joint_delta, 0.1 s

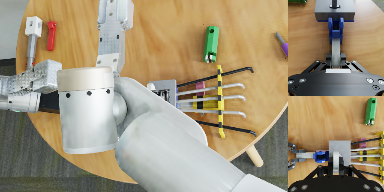R joints 59 12 -71 -75 120 35 -75, 498 -8 85, 34 2 -94, 7 -100 0, 8. L joints -61 24 99 -35 -53 -20 -56, 497 85 18, 5 -77 -63, -100 -7 1, 14. Camera 309 -208 715, 28 31 -91, 10 -95 -29

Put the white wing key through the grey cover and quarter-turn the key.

R510503470509506484524492 L500500500500500501500486
